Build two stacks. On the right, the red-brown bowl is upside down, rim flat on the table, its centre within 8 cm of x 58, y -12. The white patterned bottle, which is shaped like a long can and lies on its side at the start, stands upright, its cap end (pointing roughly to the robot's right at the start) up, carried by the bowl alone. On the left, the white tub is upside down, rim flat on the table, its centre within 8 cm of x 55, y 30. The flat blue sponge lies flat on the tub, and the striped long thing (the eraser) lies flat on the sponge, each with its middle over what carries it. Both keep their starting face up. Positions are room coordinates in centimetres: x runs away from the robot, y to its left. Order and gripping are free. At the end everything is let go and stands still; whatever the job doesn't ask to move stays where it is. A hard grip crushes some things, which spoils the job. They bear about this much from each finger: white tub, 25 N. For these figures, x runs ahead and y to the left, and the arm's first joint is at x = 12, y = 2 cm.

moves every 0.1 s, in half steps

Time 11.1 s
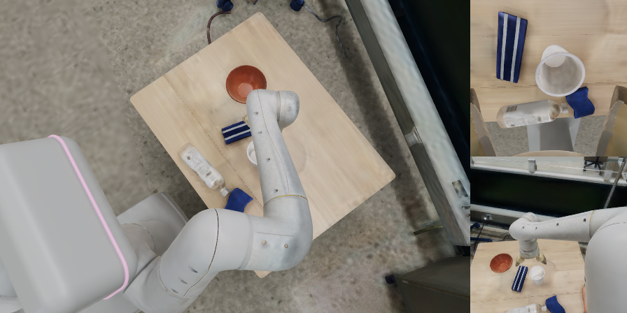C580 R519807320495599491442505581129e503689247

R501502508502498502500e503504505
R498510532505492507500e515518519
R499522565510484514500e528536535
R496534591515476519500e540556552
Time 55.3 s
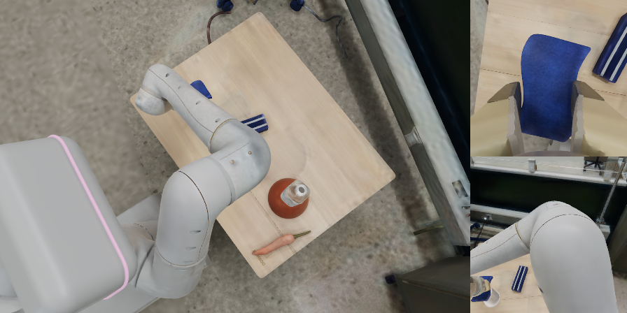C580 R463812355521595523426500568054e491689275

R500530500
R500532500
R500532500
R500532498
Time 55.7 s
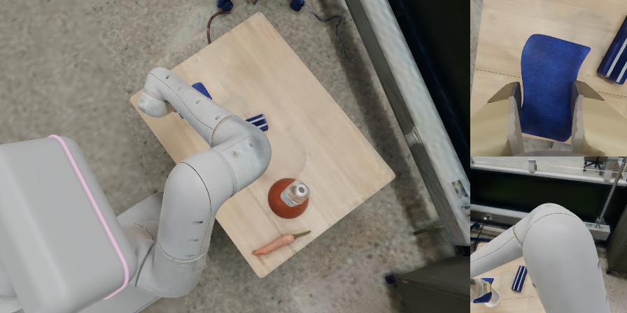C580 R463818356521595523426500568054e491691278

R500518498500500498528
R500508498500500498528
R500502500500500500523
R500500498500500500505
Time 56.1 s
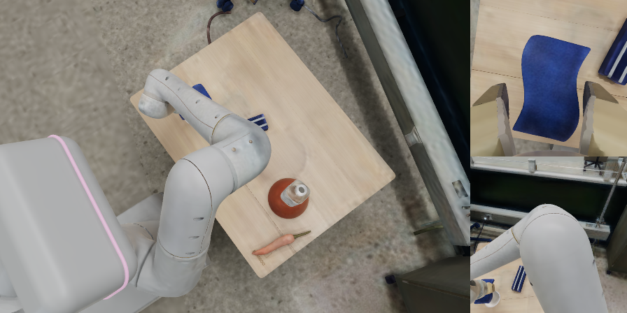C580 R463819356521595523427500568080e491691279

hold
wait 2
R497466495
R493432493
R514412492495514507500
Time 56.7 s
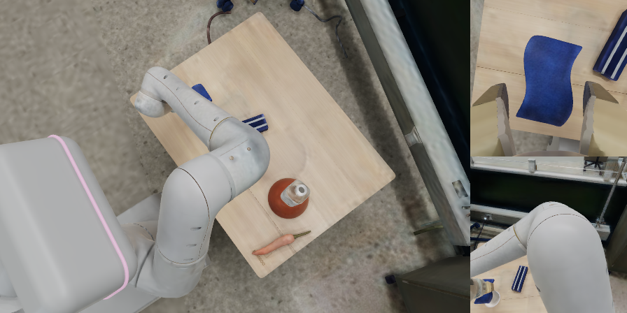C580 R462811354520596520427501569081e491688274

R534410490487526516500
R564410485486532520500
R576412481488532520500
R583412478491534517500
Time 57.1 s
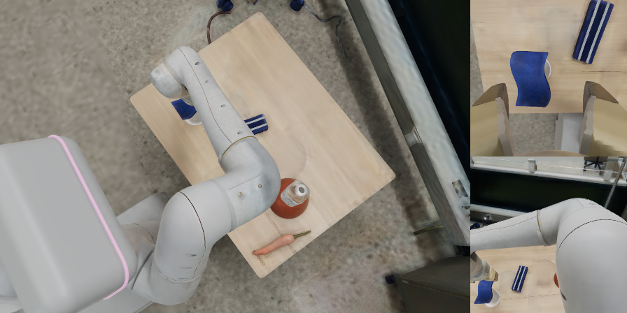C580 R474794349510599507443500582081e493685261

R581412478493534517500
R549448488496520510500
R521484498500506502500e510508488
Re509510497
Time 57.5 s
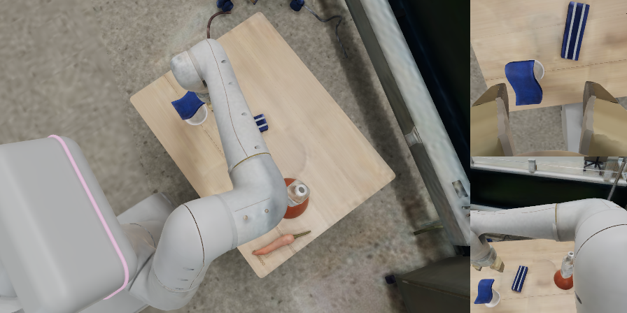C580 R482785347505600504453499588081e494684255

hold
hold
hold
R513522504500502502500e507508507
R545586508499508504500e526526527
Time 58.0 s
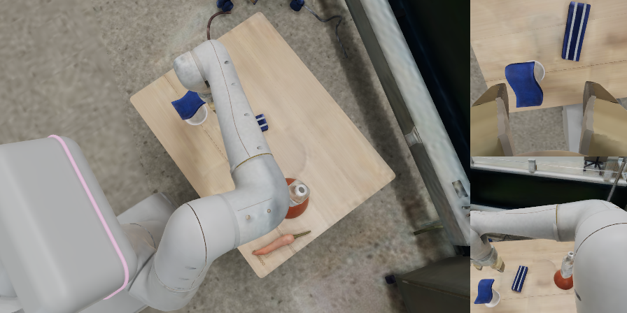C580 R484789348504600504454498589081e496686257

R584662498497512504500e545550546
R602716473493514505500e557570559
R600726448491514507500e559576559
R580698435491512505500e548570549
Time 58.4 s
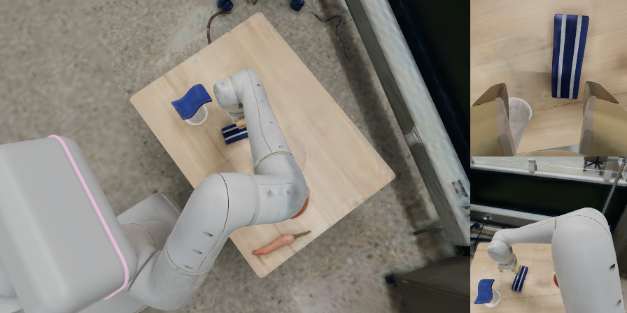C580 R503828344501600502463498593081e505698266

R550630448493506503500e531548532
R519556473e514522513
R506514491
R501502496
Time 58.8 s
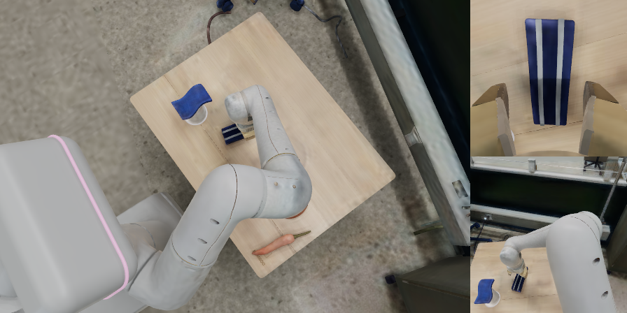C580 R507839339500600500465500594081e509703270

hold
hold
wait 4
R498512500
R498524500
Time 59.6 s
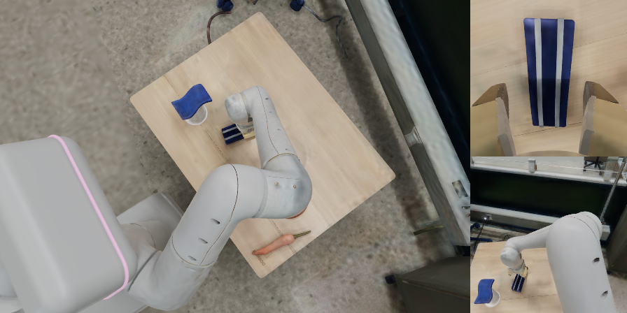C580 R507841339500600500464500593081e509704270

R498532500
R500532500
R500530498
R500530498
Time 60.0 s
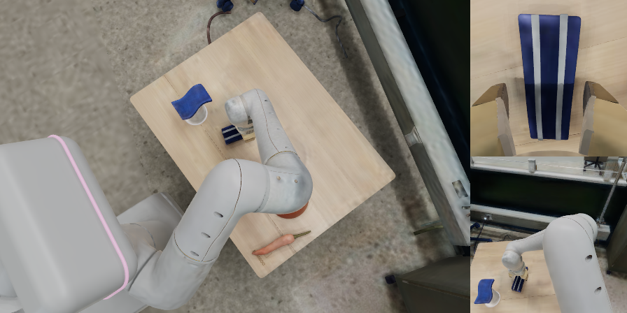C580 R507847339500600500464500593081e510707273

R498528498
R498516498500500500460
R500504500500500500460
R502500500500500500460
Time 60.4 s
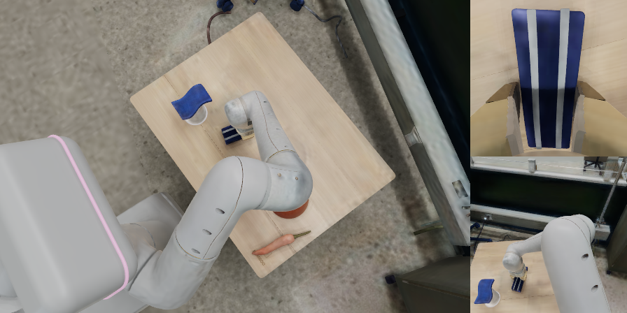C580 R507850339500600500464500593057e511708274

R502500500500500500460
R502500500500502500460
R502500500498502500460
R502464500
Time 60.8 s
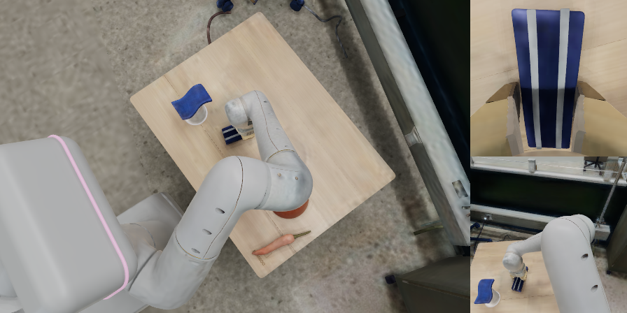C580 R507849338500600499464501593057e510707274

R500428502
R483406513504484501490
R464406520504468501490
R441408526502462500490
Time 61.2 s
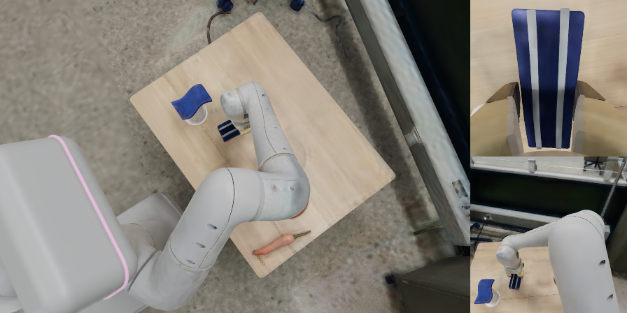C580 R502832340499600499450500587057e507700268

R428410530500462500490
R419410533502460500490e478474488
R421408535502460500490e482480487
R456446521502478500490
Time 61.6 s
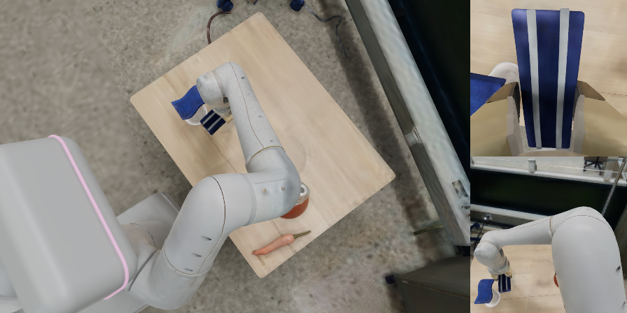C580 R488816345500600499429500570057e503695266

R484480509
hold
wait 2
R450484522500482500490e492502521
R356456556500450500490e476508559
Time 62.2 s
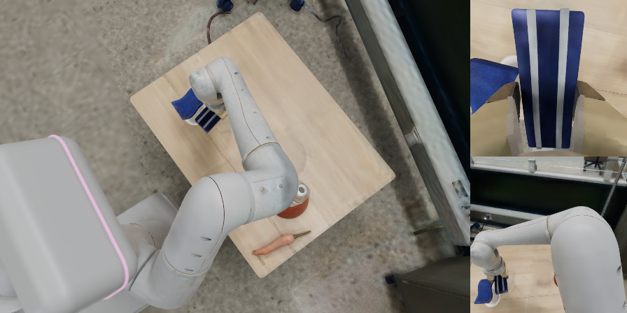C580 R480812348500600499422501562057e501695268

R328446567502444500490e469510572
R398470537502470500490e482508544
R476494508500492500490
hold
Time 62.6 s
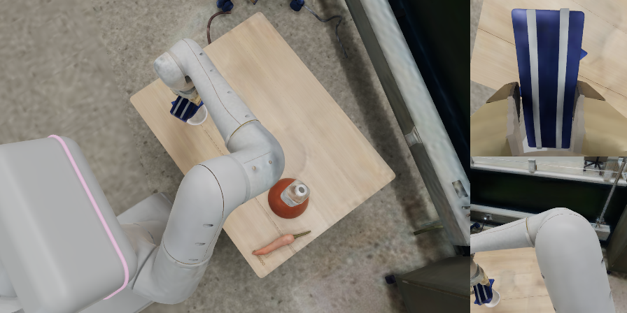C580 R463807355500600500411500546057e498696276

hold
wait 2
R502512502
R502524502
R502532500
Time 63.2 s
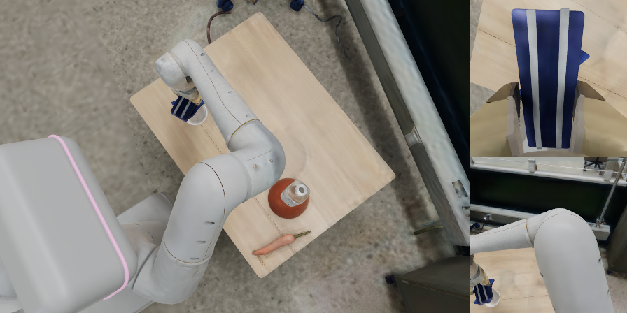C580 R463810355499600500411500546057e499697277

R500534498500500498490
R500532500
R500532500
R502522498
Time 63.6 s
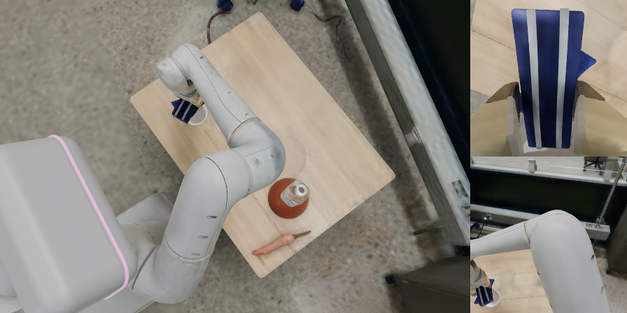C580 R463815355500600500411500546057e499699279

R500510498500500500524
R500502500500500498524
R502502498500500498520
hold
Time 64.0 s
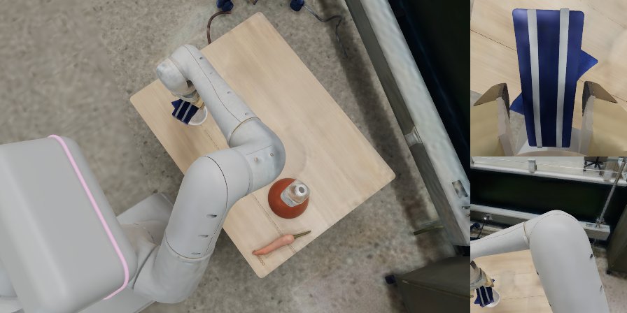C580 R463816355500600500411500546079e499699279

hold
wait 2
R500454500
R500408500
R499382506502500500530e492468452
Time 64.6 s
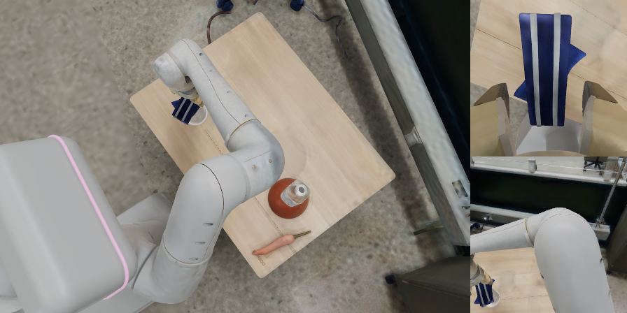C580 R463805355501600499411501546085e498696275

R497384504502500500530e493476456
R495432503502502502518
R497476504
hold
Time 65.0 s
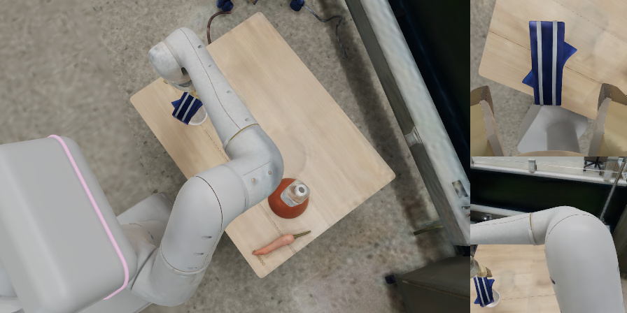C580 R463793355501600500411501546109e497693271

hold
hold
hold
hold
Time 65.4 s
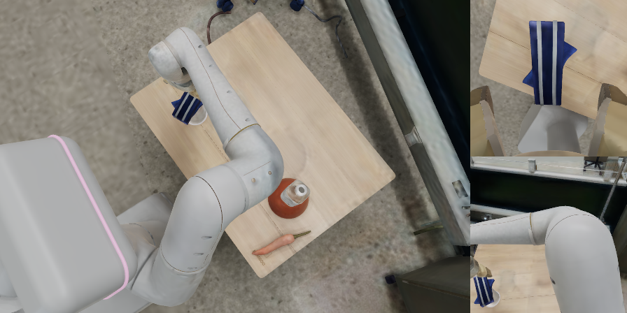C580 R463793355501600500411501546109e497693271

hold
hold
hold
hold
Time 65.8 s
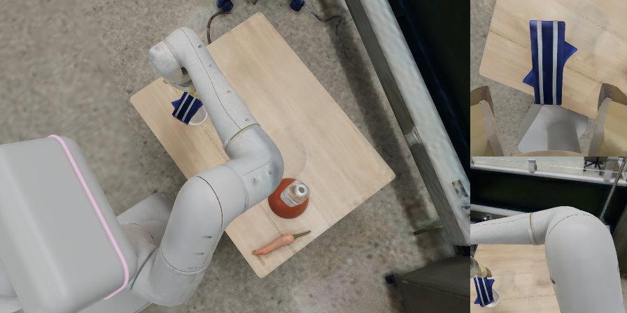C580 R463793355501600500411501546109e497693271

hold
hold
hold
hold
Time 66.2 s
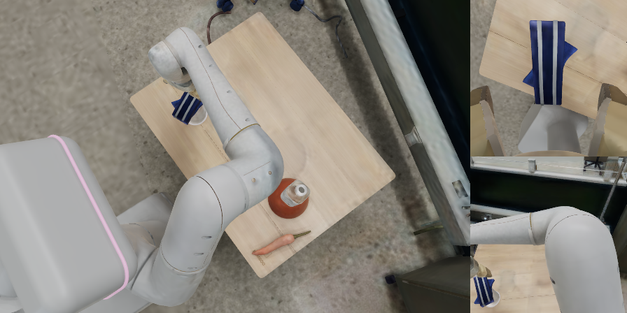C580 R463793355501600500411501547109e497693271

done
